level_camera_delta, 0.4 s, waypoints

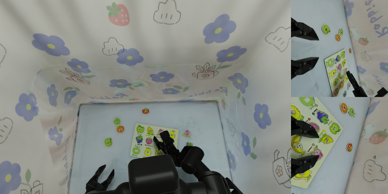R 71 1229 283, -31 73 61, 89 0 45, 51. L -233 1184 80, 38 50 78, 90 0 -44, 51. Camera 1291, -2 91 41, 100 2 0

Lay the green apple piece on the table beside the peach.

R351498484506448503501 L500500500500500500501
